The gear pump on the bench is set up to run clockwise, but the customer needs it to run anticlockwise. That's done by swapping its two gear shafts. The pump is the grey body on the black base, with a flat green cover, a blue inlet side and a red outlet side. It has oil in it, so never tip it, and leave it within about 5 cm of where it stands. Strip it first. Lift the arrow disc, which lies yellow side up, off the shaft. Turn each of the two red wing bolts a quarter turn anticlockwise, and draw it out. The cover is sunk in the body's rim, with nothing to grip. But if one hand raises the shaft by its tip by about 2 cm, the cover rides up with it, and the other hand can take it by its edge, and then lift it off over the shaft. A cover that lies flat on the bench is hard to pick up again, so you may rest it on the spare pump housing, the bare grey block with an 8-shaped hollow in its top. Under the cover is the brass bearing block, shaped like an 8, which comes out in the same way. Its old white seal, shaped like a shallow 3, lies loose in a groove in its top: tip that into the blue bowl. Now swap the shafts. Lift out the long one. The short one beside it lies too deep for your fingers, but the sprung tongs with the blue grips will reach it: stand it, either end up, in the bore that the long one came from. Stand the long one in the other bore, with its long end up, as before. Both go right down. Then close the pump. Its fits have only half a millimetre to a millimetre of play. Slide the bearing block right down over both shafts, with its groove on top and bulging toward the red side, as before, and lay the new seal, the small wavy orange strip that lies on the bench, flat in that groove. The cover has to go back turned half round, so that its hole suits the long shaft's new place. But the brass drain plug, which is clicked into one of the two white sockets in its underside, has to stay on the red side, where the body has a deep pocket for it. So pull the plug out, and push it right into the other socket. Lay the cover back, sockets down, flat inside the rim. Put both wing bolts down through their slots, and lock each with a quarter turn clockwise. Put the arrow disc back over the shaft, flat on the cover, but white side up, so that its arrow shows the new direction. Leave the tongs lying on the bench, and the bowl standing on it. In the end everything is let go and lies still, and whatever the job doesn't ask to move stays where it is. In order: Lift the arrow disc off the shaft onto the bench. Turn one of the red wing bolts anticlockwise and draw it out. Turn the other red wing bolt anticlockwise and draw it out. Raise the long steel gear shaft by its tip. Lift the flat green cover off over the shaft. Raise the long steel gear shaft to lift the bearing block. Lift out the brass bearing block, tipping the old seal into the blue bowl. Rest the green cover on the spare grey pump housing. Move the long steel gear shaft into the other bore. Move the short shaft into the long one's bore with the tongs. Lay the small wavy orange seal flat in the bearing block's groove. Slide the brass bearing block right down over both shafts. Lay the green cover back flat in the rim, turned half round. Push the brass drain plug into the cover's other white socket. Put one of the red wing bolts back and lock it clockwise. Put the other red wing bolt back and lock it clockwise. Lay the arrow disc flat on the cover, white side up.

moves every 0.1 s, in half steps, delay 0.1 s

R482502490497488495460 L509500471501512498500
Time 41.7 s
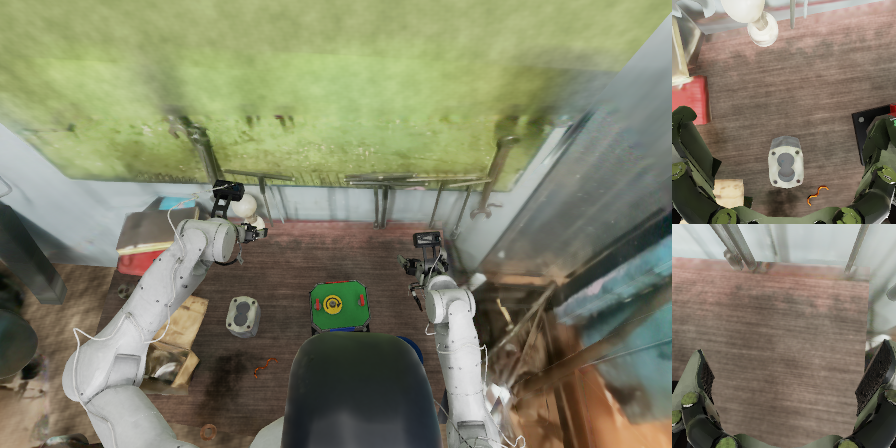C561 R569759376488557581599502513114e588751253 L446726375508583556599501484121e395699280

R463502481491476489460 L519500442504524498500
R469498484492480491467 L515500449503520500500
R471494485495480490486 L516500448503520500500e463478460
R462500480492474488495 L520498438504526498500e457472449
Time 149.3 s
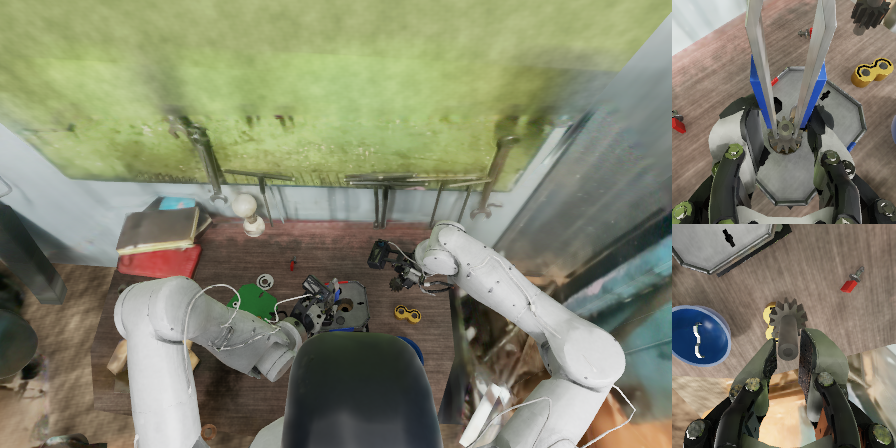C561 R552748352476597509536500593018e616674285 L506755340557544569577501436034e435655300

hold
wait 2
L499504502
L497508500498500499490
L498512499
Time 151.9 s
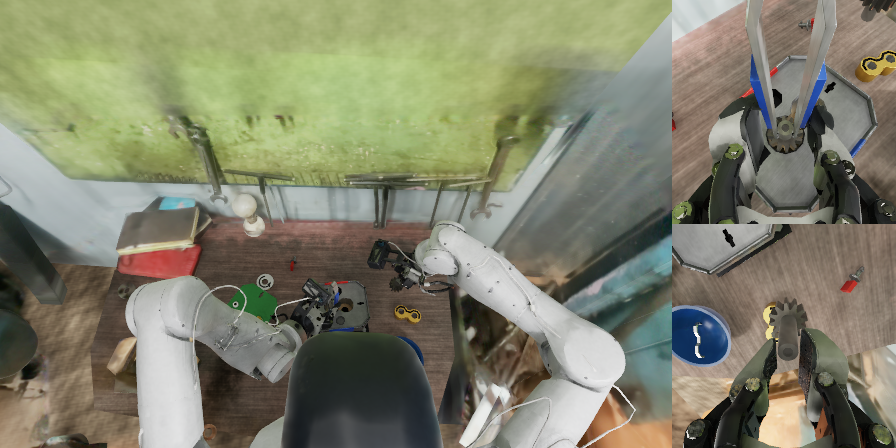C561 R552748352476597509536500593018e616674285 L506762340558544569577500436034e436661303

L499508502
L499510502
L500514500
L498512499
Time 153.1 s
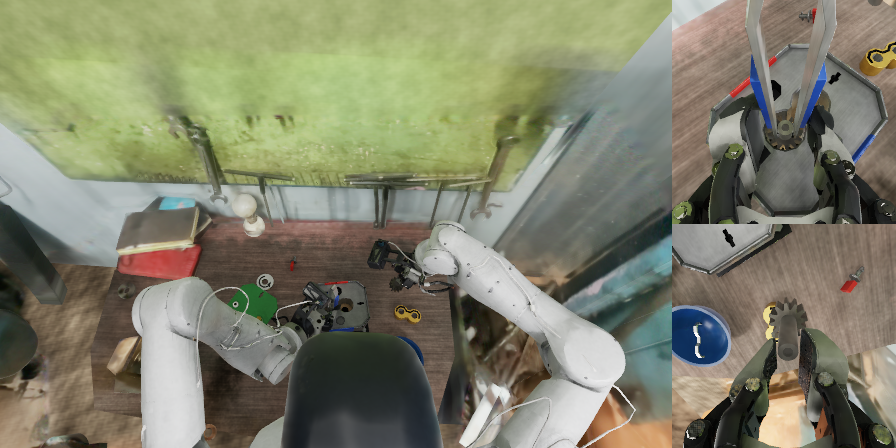C561 R552748352476597509536500593018e616674285 L506767340557544569577500436033e436667304

L499510502
L500512500
L498510499
L498510499
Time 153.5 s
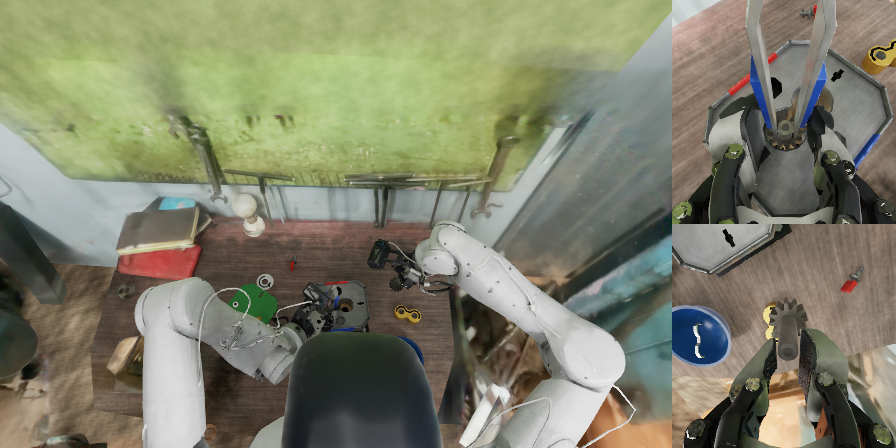C561 R552748352476597509536500593018e616674285 L506769340557544569577500436033e437668304

L498512499
L498512499
L498508499
hold
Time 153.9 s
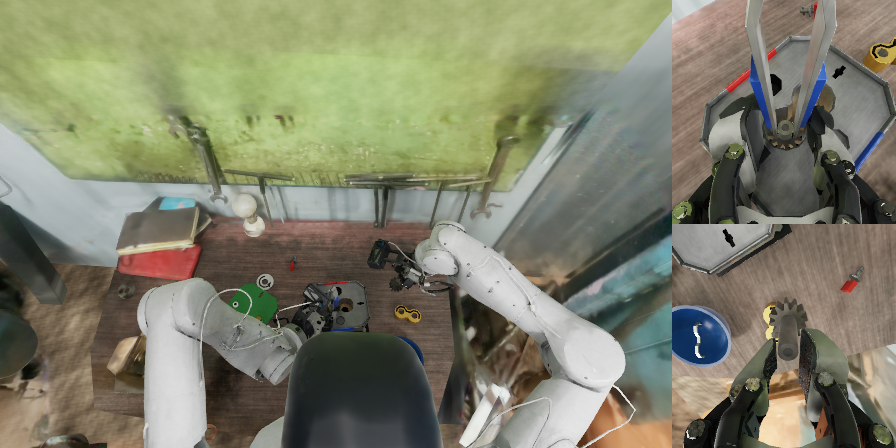C561 R552748352476597509536500593018e616674285 L506770340558544569577500436034e437670305

hold
L500500500
hold
hold
hold
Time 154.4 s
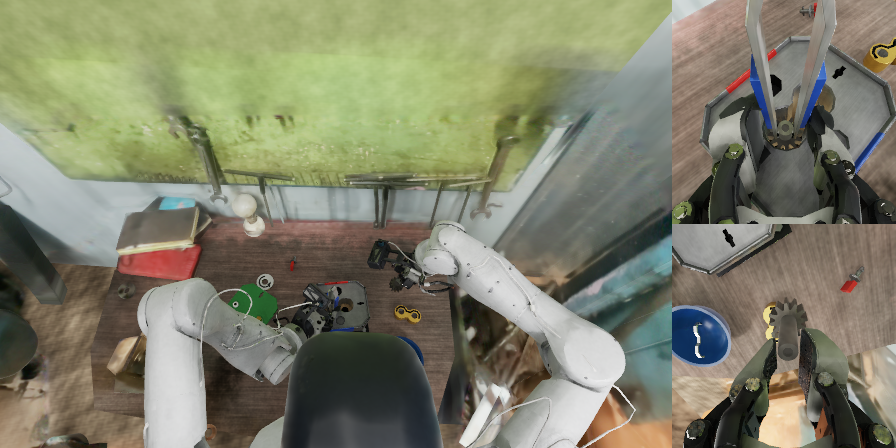C561 R552748352476597509536500593018e616674285 L506770340558544569577500436033e437670305

hold
L500500500500500500506
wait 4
L500500500500500500508
hold
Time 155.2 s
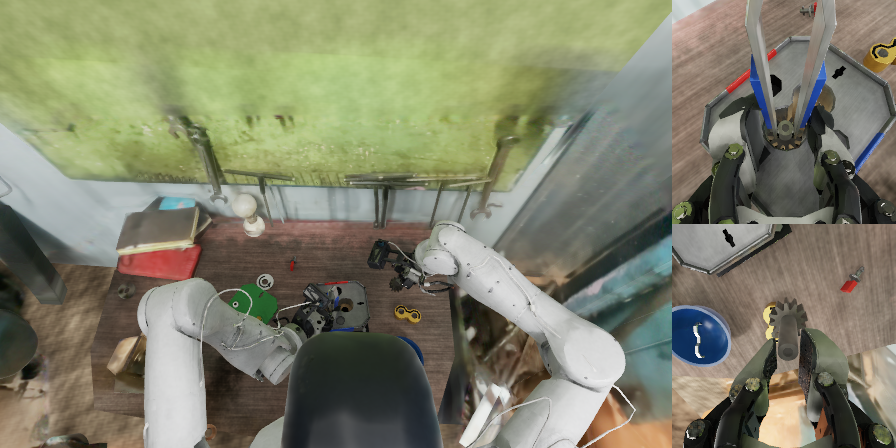C561 R552748352476597509536500593018e616674285 L506770340558544569577500436034e437669305

hold
hold
hold
L500500500500500500514
hold
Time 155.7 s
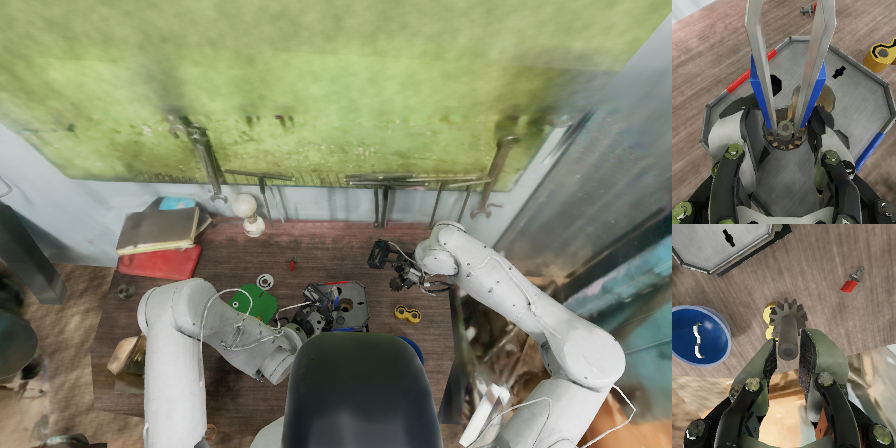C561 R552748352476597509536500593018e616674285 L506770340557544569577500436040e437669305

L500500500500500500495
L500500500500500500488
L500500500500500500492
hold
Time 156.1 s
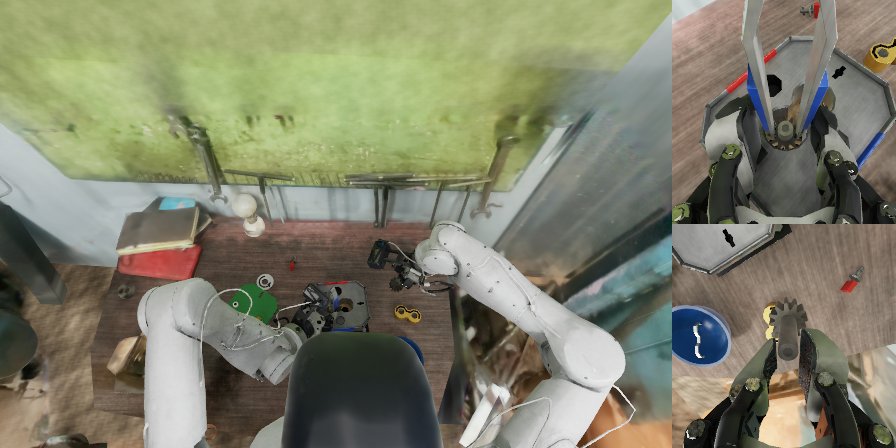C561 R552748352476597509536500593018e616674285 L506770340557544569577500436038e437669305

hold
hold
L500494500500500500507
L500488500
L500472500
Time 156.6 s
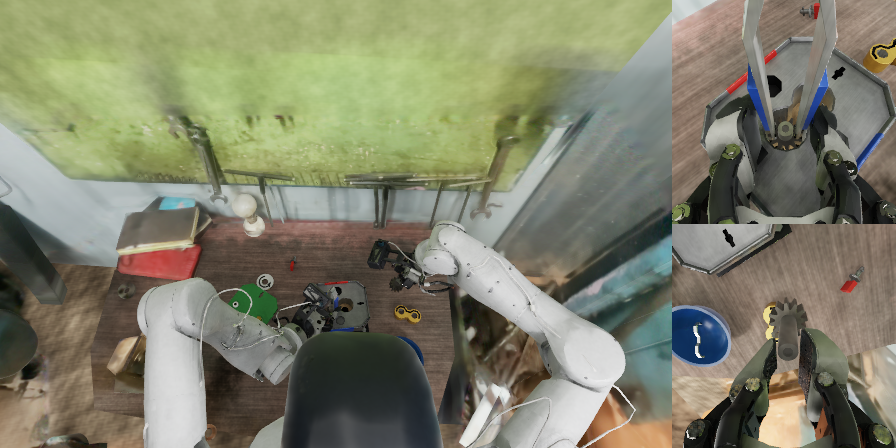C561 R552748352476597509536500593018e616674285 L506769340557544569577500436038e437667304

L500458500
L502450501
L502450501
L502468501e481480491
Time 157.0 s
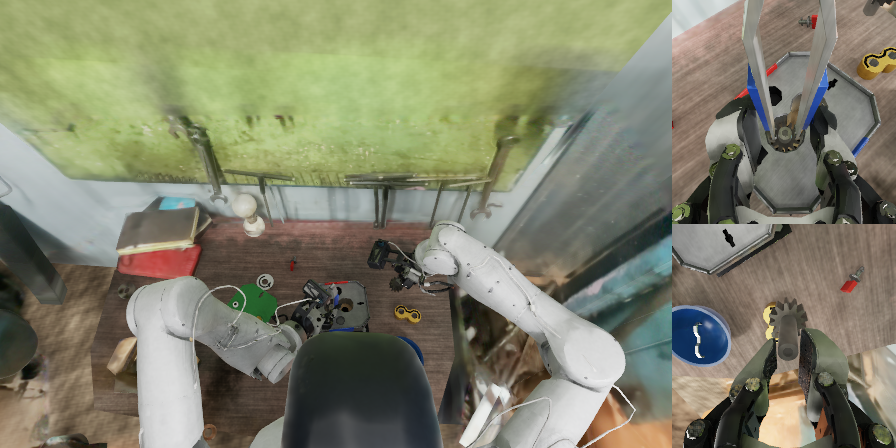C561 R552748352476597509536500593018e616674285 L506761340557544569577500436038e435662303

L500488500e484498497
hold
hold
hold
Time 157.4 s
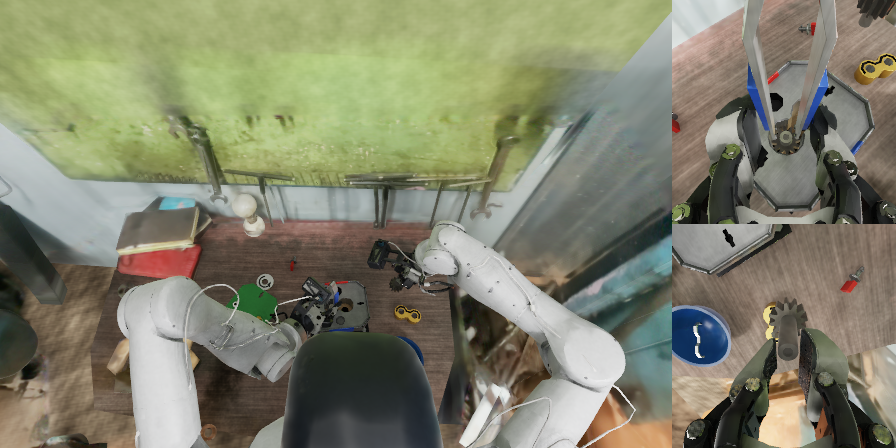C561 R552748352476597509536500593018e616674285 L506759339557546568577500436038e433656300

hold
L484486478489500509500
L470470458479502518500
L478468473487502512500
L476470473488502514500
L463476454477502520500
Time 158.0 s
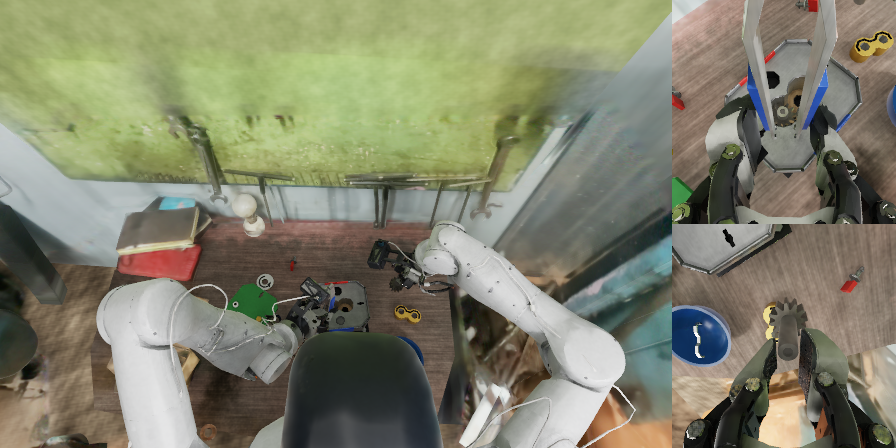C561 R552748352476597509536500593018e616674285 L501756332552560561576500435038e431647295

L475474470485500514500
L476482473487500515500e484458464
L467490455479502521500e484454457
L466490454477502520500
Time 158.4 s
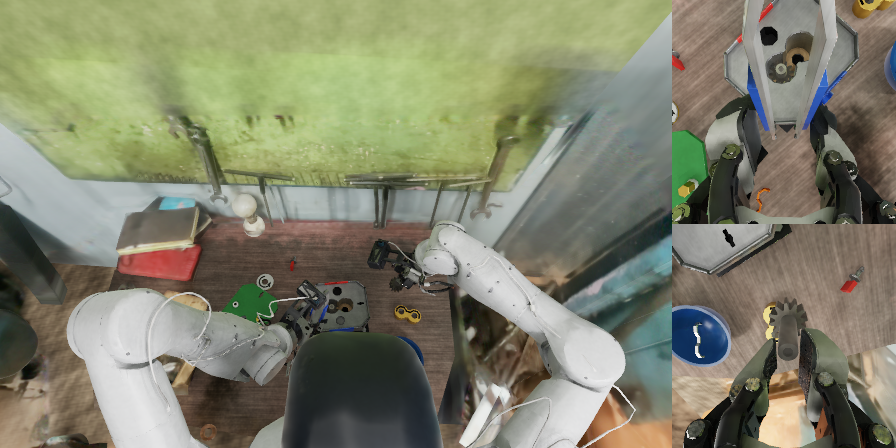C561 R552748352476597509536500593018e616674286 L494753323543575550576501435038e429636288

L466496454477502520500
R473502492 L466504457480502520500
R444504482 L468508461481502518500
R439504478 L474510469484502515500
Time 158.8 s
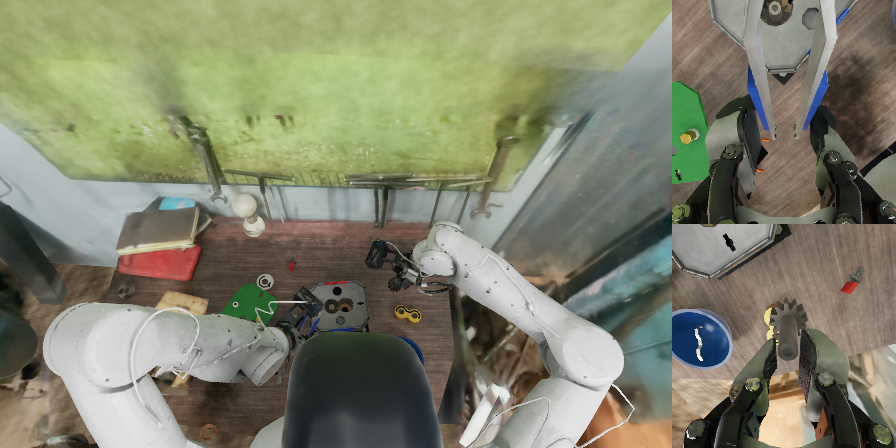C561 R547748351476597509537500593018e614674287 L487754313532588536575500433038e430629281

R441504480 L475510470484502515500
R436504481 L471516464481502518500
R439502481 L476512473487502515500e503498500
R441504483 L477514472485500514500e502502504
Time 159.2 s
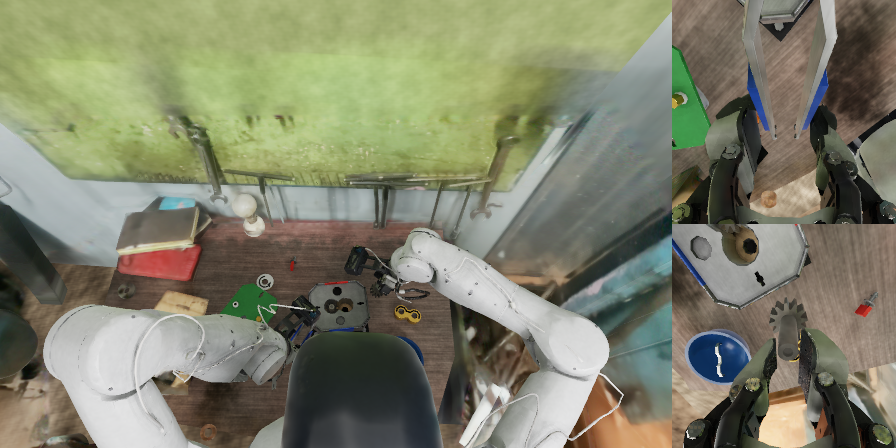C561 R534749347476597509537500593018e608673291 L480757305520595523574501432038e432627280

R435504480 L474518463481500515500
R439504478 L480518469484502515500
R441504480 L478520470484502515500
R435504480 L474526463480502517500
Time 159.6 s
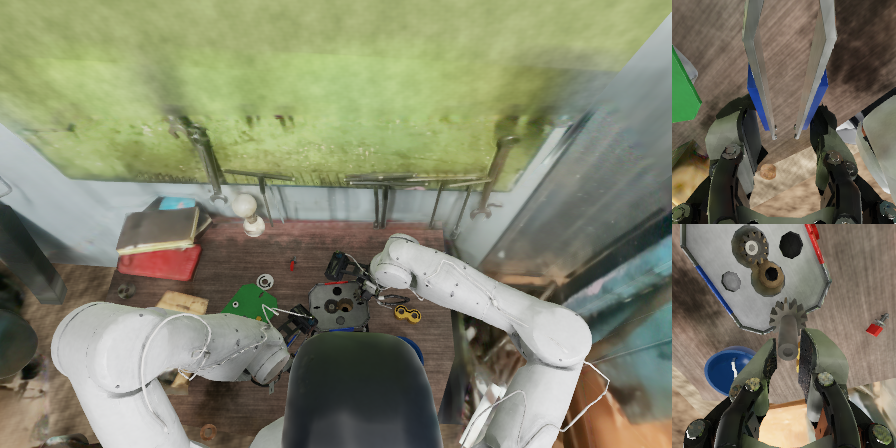C561 R524750344476597509537500593018e603674295 L476761299510599512573501432038e435628282

R442504481e467514519 L475522468484500515500
R471526491e485528511 L472528465483500517500
R494552498 L466538457477502520500e520530531
R500540497 L478526473487502512500e510524525
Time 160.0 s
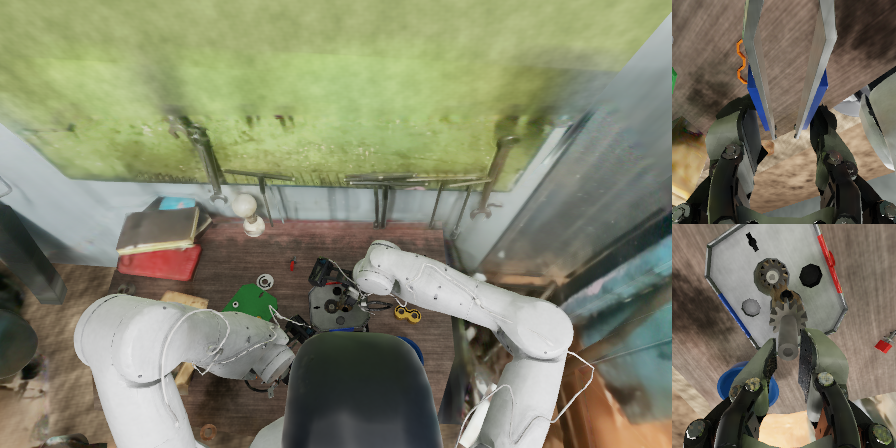C561 R516755342475596510536500593018e598676297 L469767290497600497572500431038e439631286

R501520496 L481528476488500511500
R499512502 L475540465481502515500
R502514501 L474540466481502515500
R502508501 L477544469484500515500
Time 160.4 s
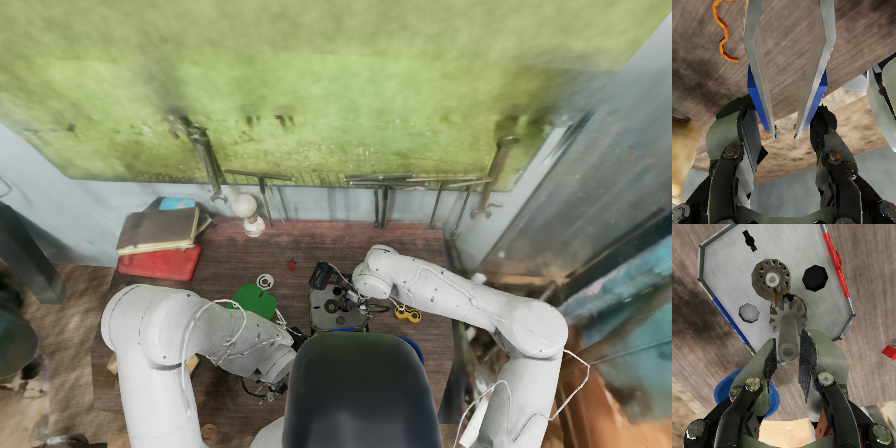C561 R516758341475597509536500593018e598678298 L465773284488598486572499430038e444638292

L474552466484500515500
L474552466484502515500
L482532479488500511500
L486528485492500509500e504536520
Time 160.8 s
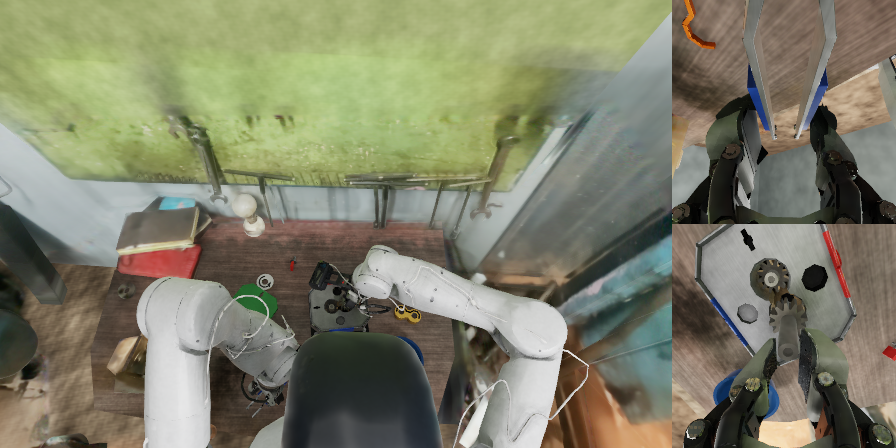C561 R516758342476597509536500593018e598679298 L461782278479595476571499430038e449647298

L486530485493500508500e503540518
L490528481492500506500
L489522488492500506500
L491518492495500506500
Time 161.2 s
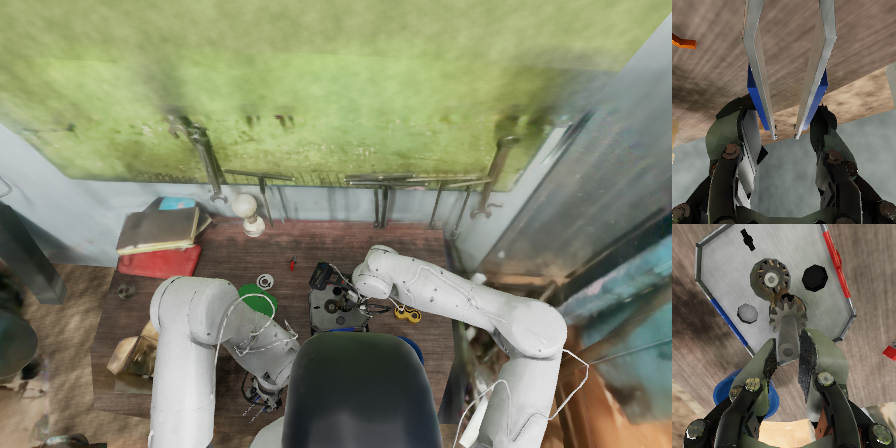C561 R516758342476597509536500593018e598679298 L458787275474592471571498430038e450653301

L492514493
L492512493497500503500
L493512496496500505500
L494512495
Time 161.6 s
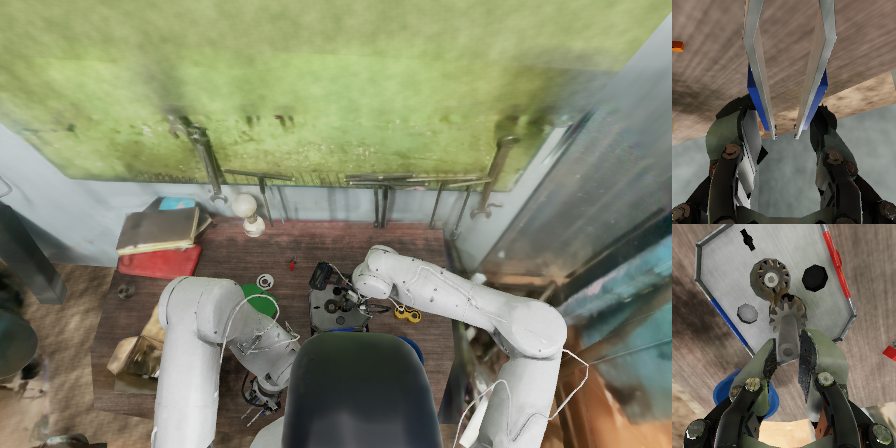C561 R516758342476597509536500593018e598679298 L457789273472591469571498430038e452657302

L494512495497500503500
L495510496
L497504500
hold
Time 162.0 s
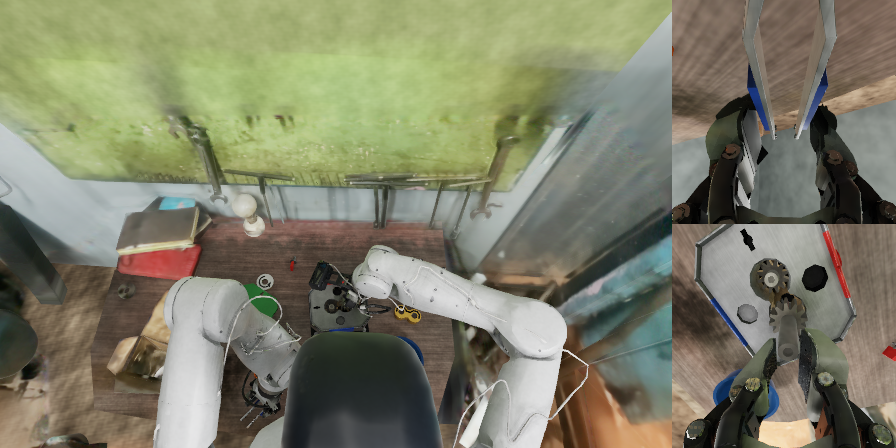C561 R516758342476597509536500593018e598679298 L457791272471590468571498430038e453659302

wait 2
R498504499497498497490
R498510499495498496490
R500508497
R501502498
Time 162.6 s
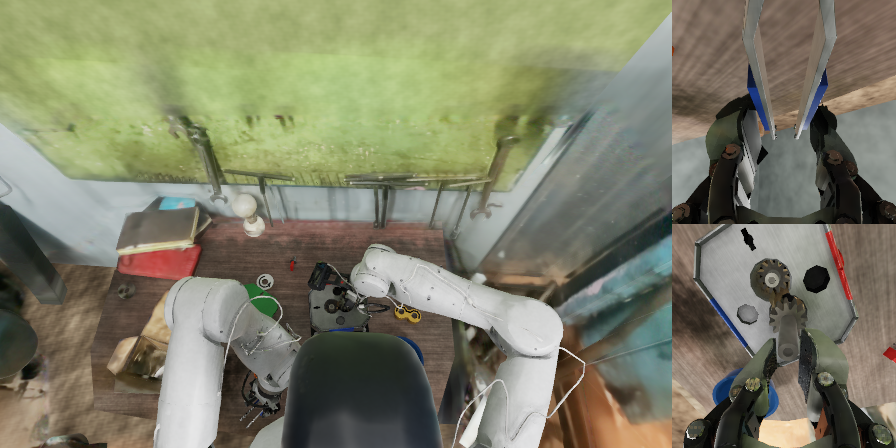C561 R516760341477597507535501594018e596679299 L456791272471590468571498430038e453659302

R501502498
R501504498
R500506500
R500504500
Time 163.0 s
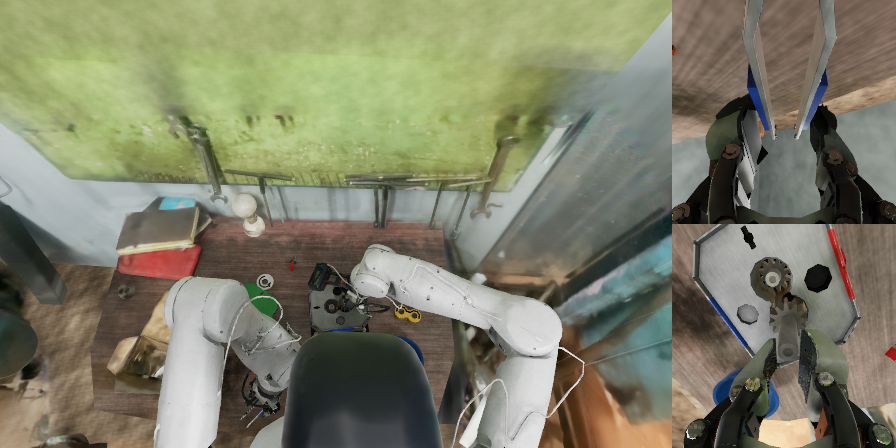C561 R516760341477597507535502594018e596679299 L456791273471590468571499430038e453659302

R498504499
R498504499
R500504497
R503504497
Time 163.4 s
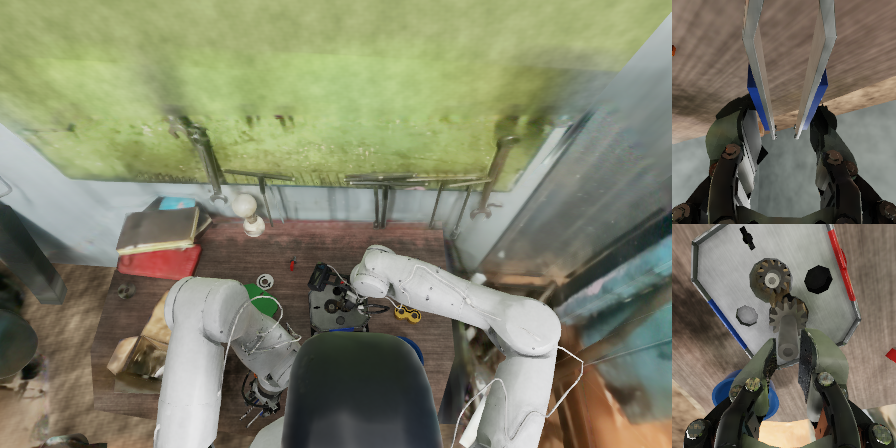C561 R516761341477597507535501594018e596680299 L456791273471590468571499430038e453659302

R501506498
R501506498
R501510498
R501514498
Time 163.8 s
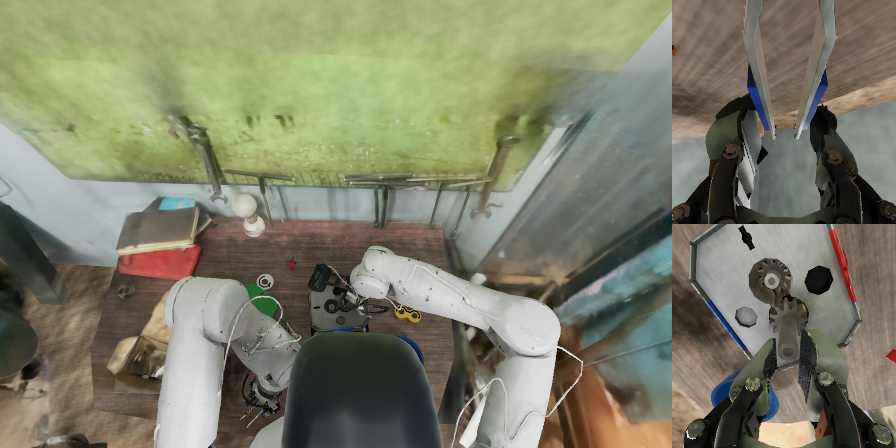C561 R516762341477597507535501594018e596680299 L456791273471590468571499430038e453659302

R501514498
R498514499
R498516499
R501514498
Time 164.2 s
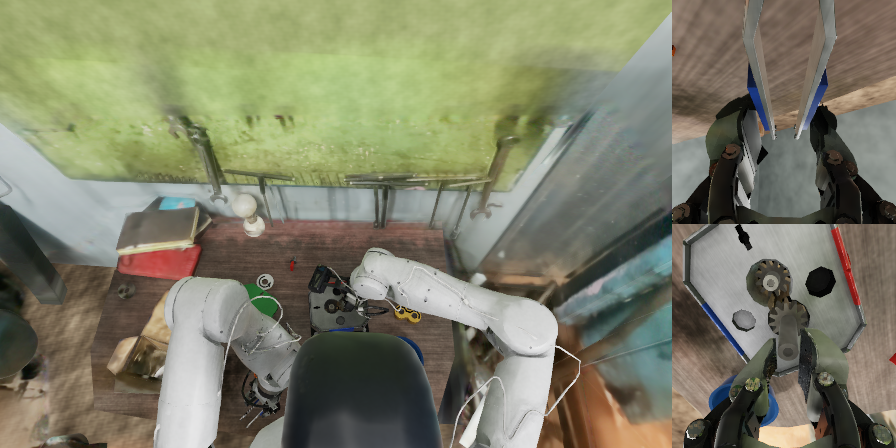C561 R516765341477597507535501594018e596681299 L456791273471590468571499430038e453659302

R501514498
R501514498
R500514497
R500510500
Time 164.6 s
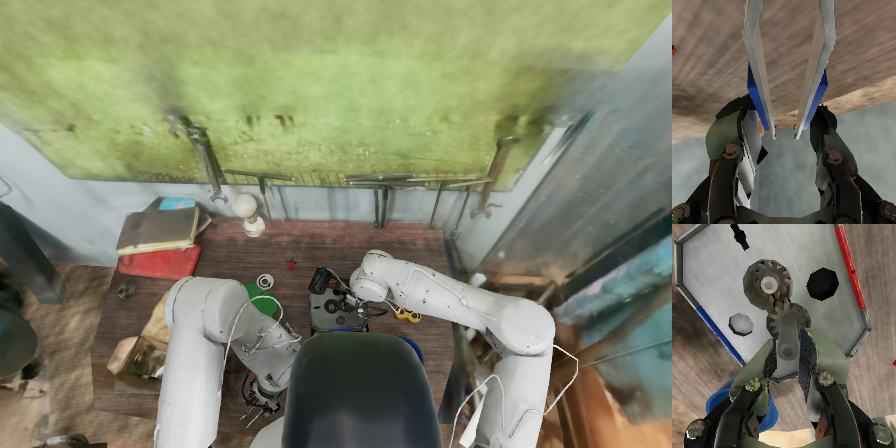C561 R516768341477597507535501594018e595683299 L456791273471590468571499430038e453659302

R500508500
R498508499
R498508496
R500508497
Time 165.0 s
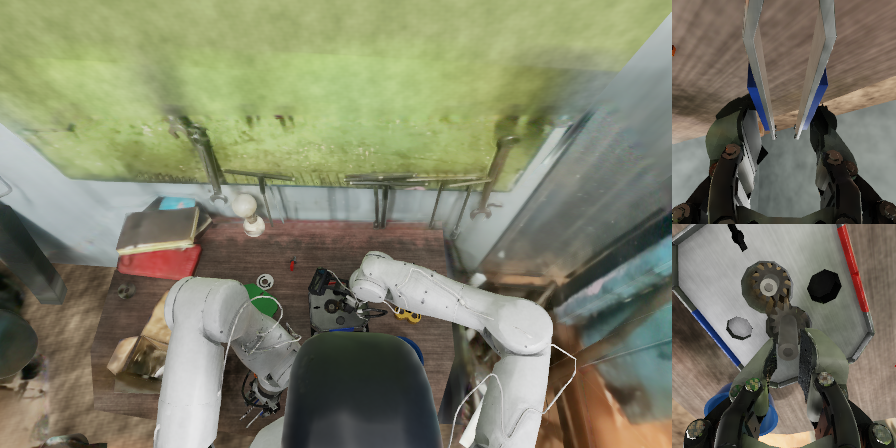C561 R516769341477597507535501594018e595683299 L456791273471590468571499430038e453659302

R503508497
R501508498
R500508500
R500512500
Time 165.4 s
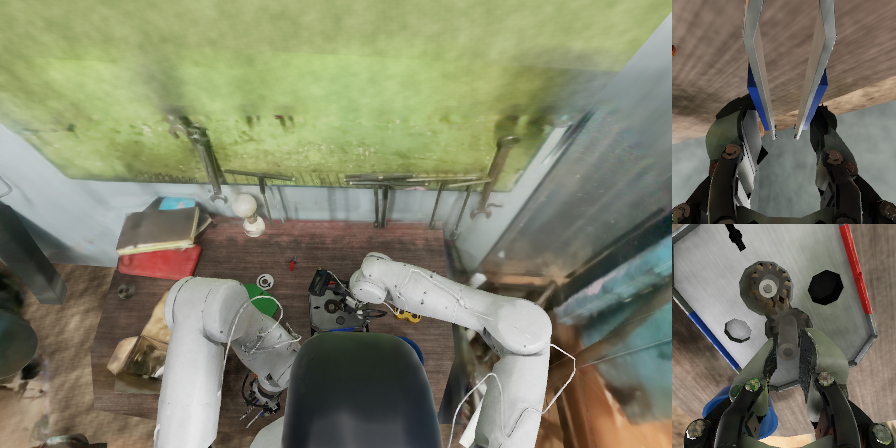C561 R516771341477597507535501594018e595684300 L456791273471590468571499430038e453659302

R498514499
R501510498
R501510498
R500512497
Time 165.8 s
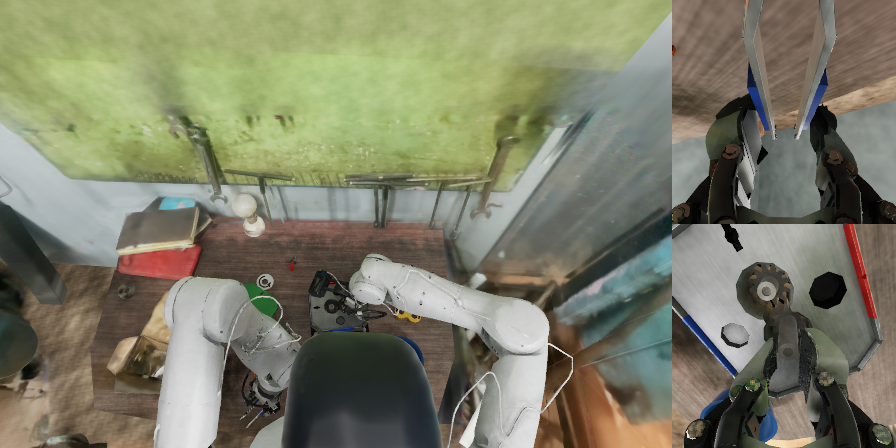C561 R516773341477597507535501594018e595685300 L456791273471590468571499430038e453659302

R500508497
R500500500
hold
hold
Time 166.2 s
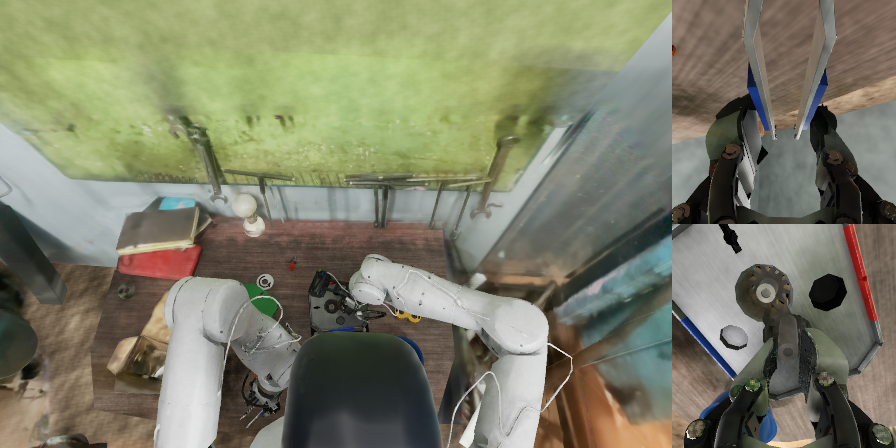C561 R516773342477597507535501594018e594685300 L456791273471590468571499430038e453660303

hold
R500500500500500500517 L500520500
R500500500500500500517 L500540500
R500500500500500500514 L500538497
L498528499
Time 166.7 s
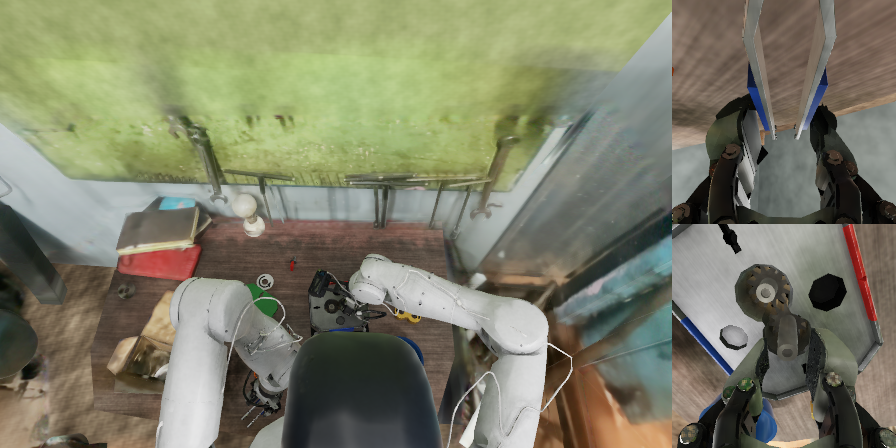C561 R516773342477597507535501594033e595685299 L457796273471590468571499430038e454663303

R511472499 L500514500498502499520
R523446499500500503500 L500506497498502499520
R519452503 L500502497500500500512
R538478502505500504526
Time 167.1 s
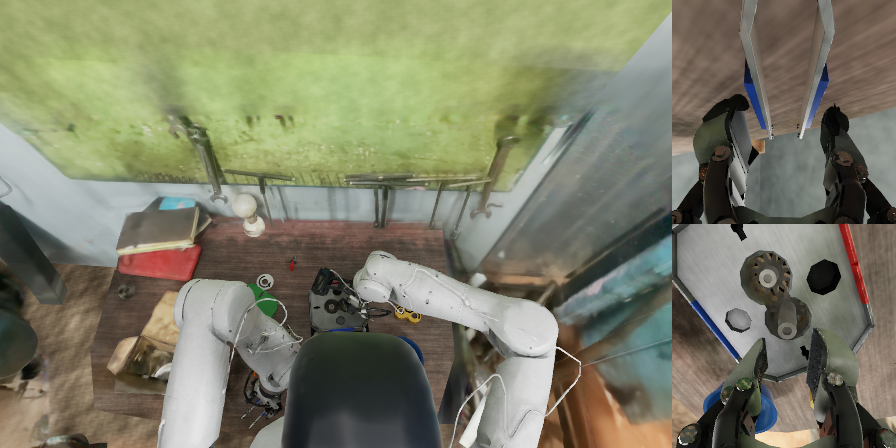C561 R520766341475597507535502594039e601682297 L457798273471590468571498430057e454665304

R561494498505498507526
R568498498502500507516
R566508497502500507500e560518462 L498478506503502497500
R568514498505500507500e560522456 L497454513505502494500
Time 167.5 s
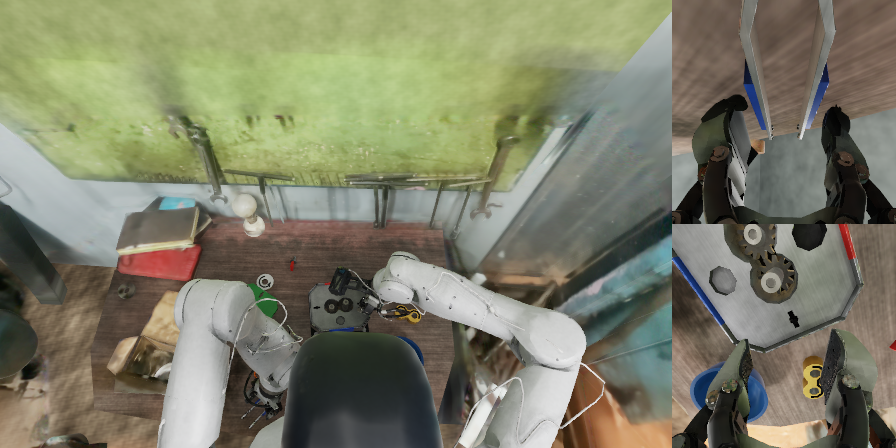C561 R531765341471595509533501594059e610683291 L456796273471590469571498429057e453663303

R561516495502502507500 L500452518507502492500
R559518493500500506500 L499472528513504488500e460460488
R566526494502500507500 L495488539519506482500e453470490
R562526496500502506500 L495492533515504483500
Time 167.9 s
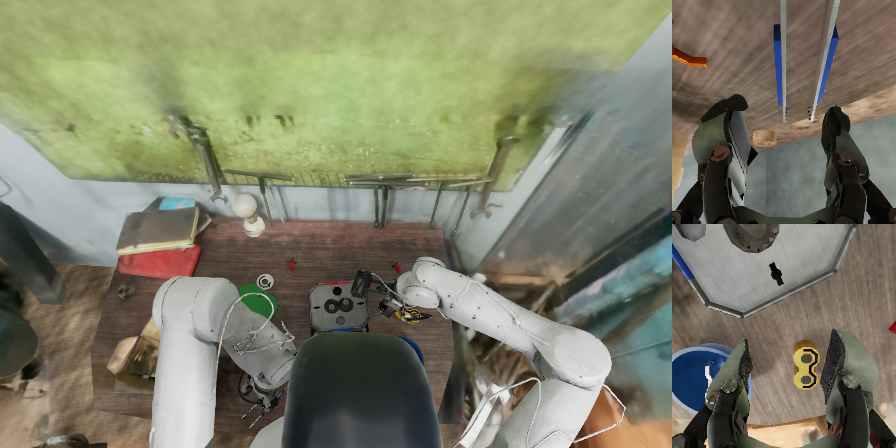C561 R543769341466593511533500595060e619686283 L456791279479595479568499426057e447655301

R561530495500500506500 L489494533516504485460
R562532496502500507500 L491496540519506482460
R562534496502502504500 L489494533516506485470
R554536497502502504500e522524469 L491494532515504486489
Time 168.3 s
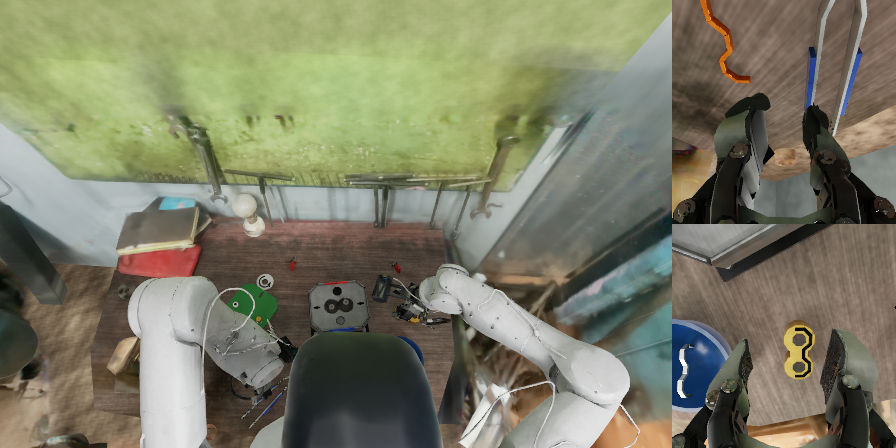C561 R555775340462592512532500595060e625688276 L454790287490599491564500423018e441651299

R545536497e518524473 L491496529513504485500
R541532496499502504500 L492496525511502488500e463494491
R531524498 L493496520509502492500e467496492
R524518500502502501500 L497496516508502494500
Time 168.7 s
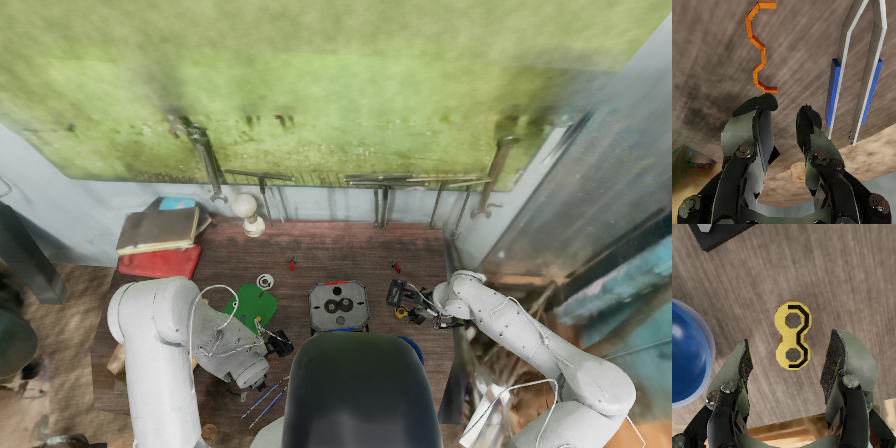C561 R563781340460591513532501595060e628691272 L453790293498600500561501421015e435650298

R513510498 L495496514507502492500
R505504497 L495498517508502491500
L495498517508502491500
L497498513505502494500
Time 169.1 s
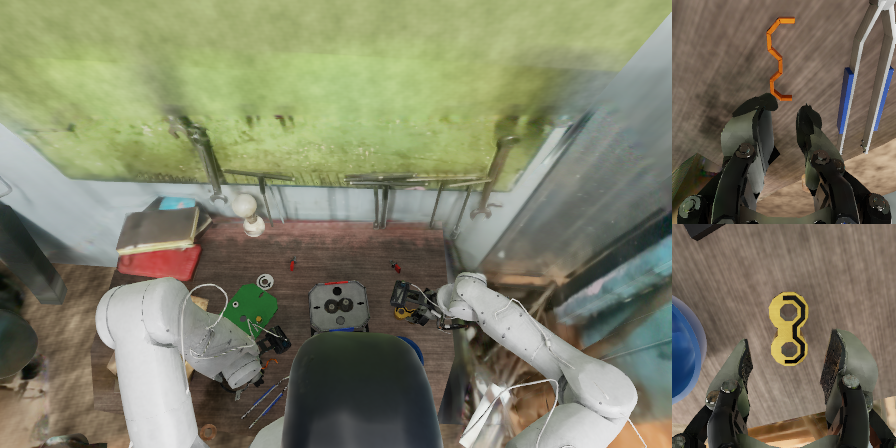C561 R564782340460591513532500595060e629692271 L452789296504600506560502420015e432649297

L496496510505500494500
L498496511505500494500
L496498510505500494500
L498498511505502494500
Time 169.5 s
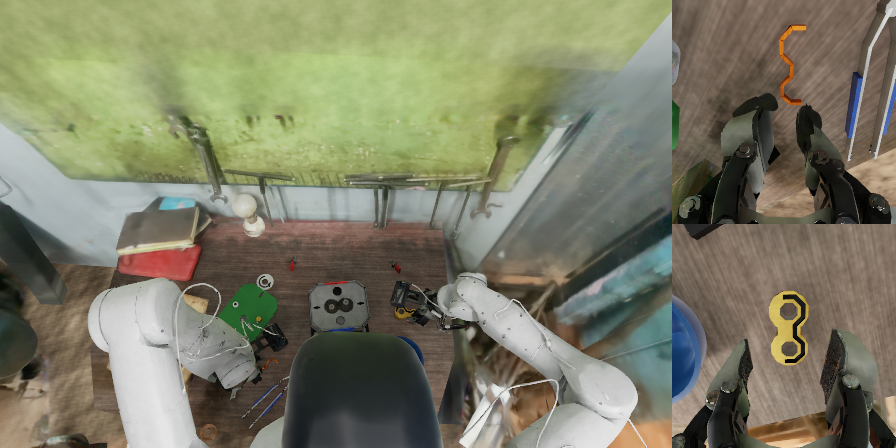C561 R564782340460591513533500595060e629692271 L452789299508599510559503419015e430649296

L498498506
hold
hold
hold
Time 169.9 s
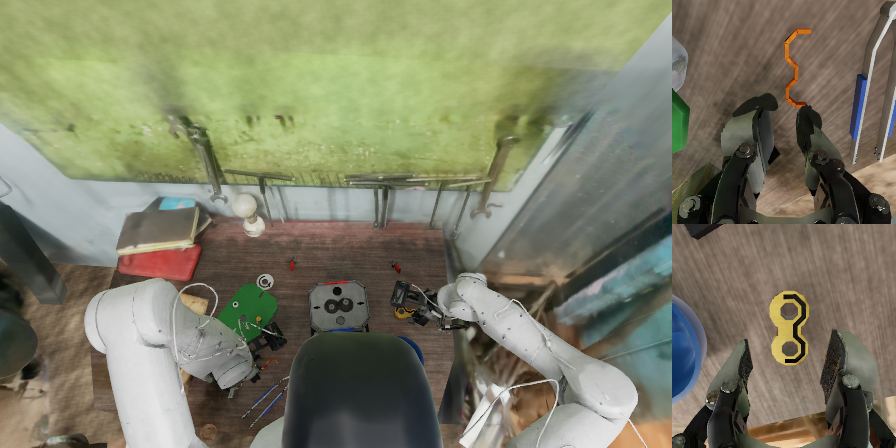C561 R564782340460591513532500595060e629692271 L452789299510599511559503419015e429650297

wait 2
R500518500 L500530500
R500534500500498500500 L501556498500498500500
R501530498 L500548494
R500530500 L501528496
R499536504 L503520500
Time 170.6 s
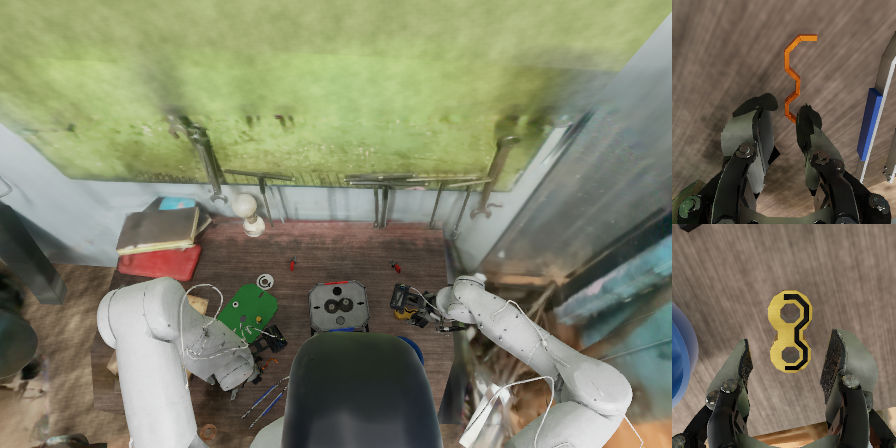C561 R564788340459590513532500595060e628694272 L451797299510599511560503420015e429656299

R500530500 L503512500
R500520500 L503506500
R500516503
R500512503
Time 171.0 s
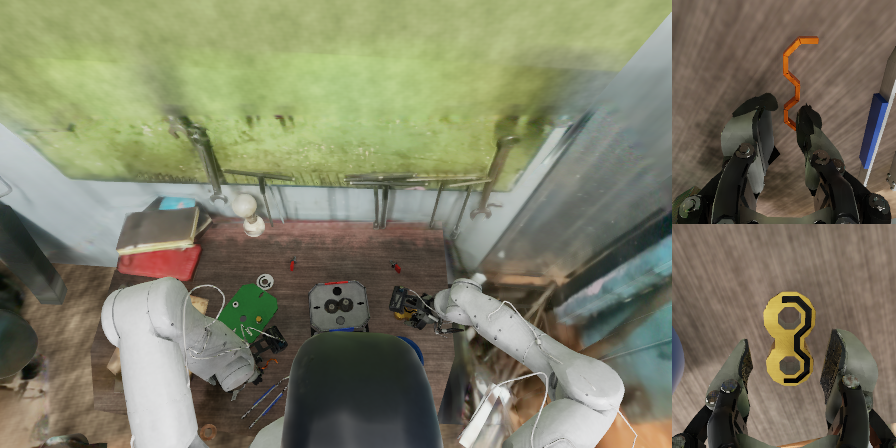C561 R564793340459590513532501595060e627696273 L451799299510599511560503420015e429658300

R499504502
R497500503500498500460 L502500501502500501485
R499500502500498500460 L502500501500500500485
R499500502500500500460 L501500498500500500494
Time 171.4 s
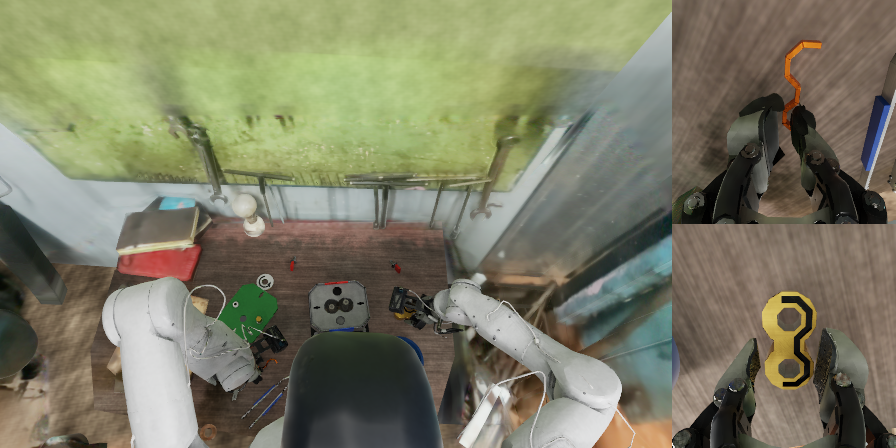C561 R564793340459591513531501595042e626696274 L452799299509599511560503420006e429658300

R499500502500500500460 L500500500500500500495
R499500502500500500460 L500500500500500500495
R499500502500500500460
hold
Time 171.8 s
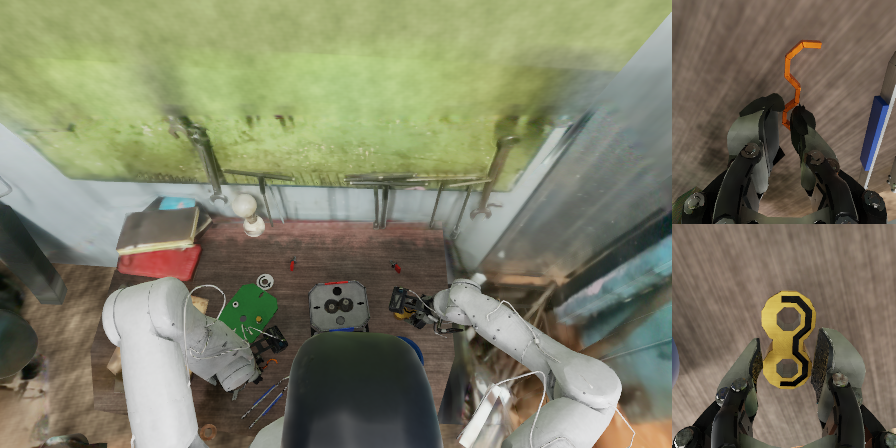C561 R564793340459591513531501595042e627696274 L452799299509599511560503420006e429657300

hold
R500476500 L500480500
R500452500 L500460500
R498458506 L499470502e483472485
R498480509 L496490502e485492492
R500494503
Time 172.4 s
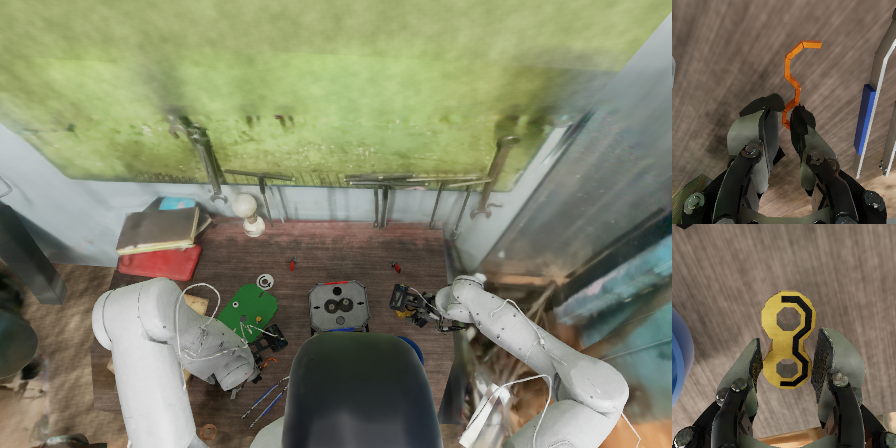C561 R564788340460591512531501595042e627694273 L452794299509599511559503420006e428654298

R500496503
R500496503
R500496503
R500496503
R499496502
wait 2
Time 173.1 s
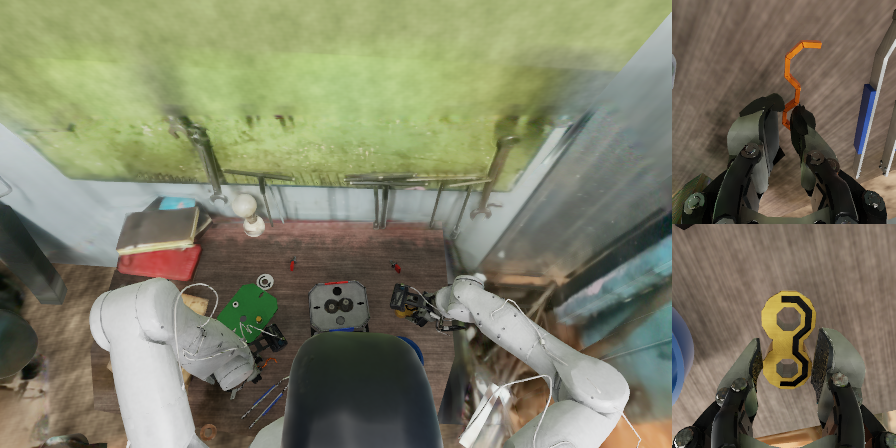C561 R564786340460591512531501595042e628692273 L452792299509599511560503420006e427650296

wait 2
R482460500500496500490 L508462497
R462422501500490500490 L518424495500502500495
R447402506503486503490 L526414512501512498495
R447408506502486501490 L527418529501520498495
R438414504500484500490 L526422547503526500495e501438453
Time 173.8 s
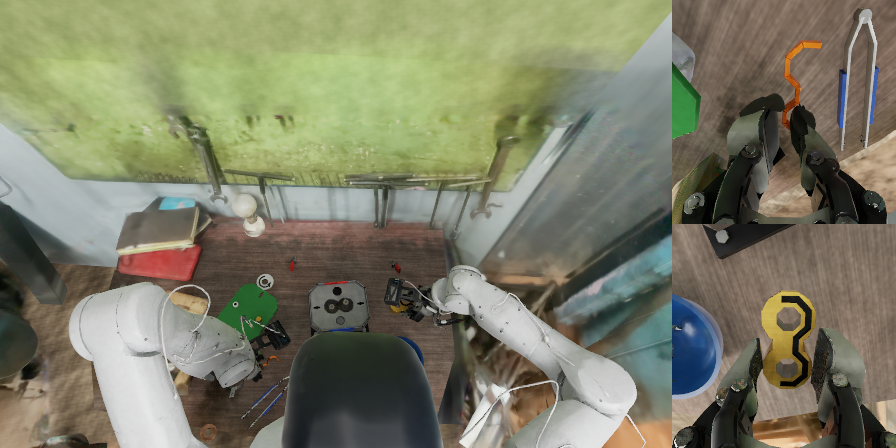C561 R556771340458590508524502597042e626689275 L455778300510599509554502416006e428640290

R429418505503482500490 L528424553503528500495e497448455
R419428504503480500490e468488539 L531424562503528500495
R417438504501480498490e460492545 L530422563503530500495
R418456502500482500490 L517454541506518500495
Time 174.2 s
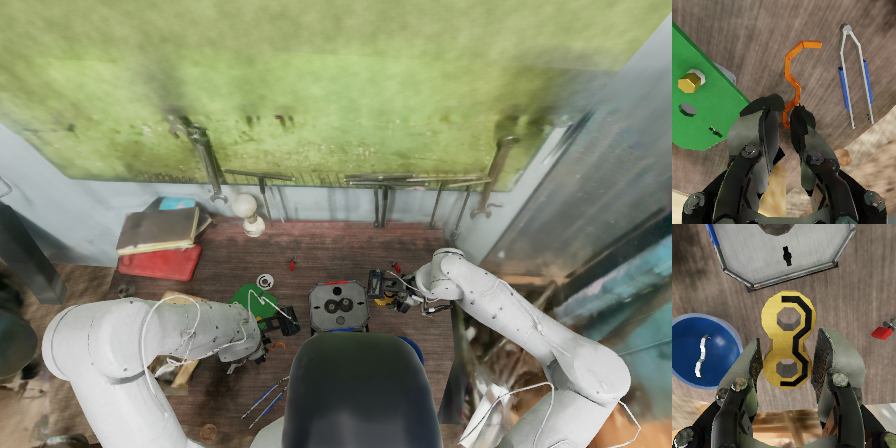C561 R540756340458591504511501599042e621685281 L461763310512599506534502406006e428631283

R426470502500482500490 L504484520506504500495
R434474503500482500490
R434490503500484500490
R429504505500484500490
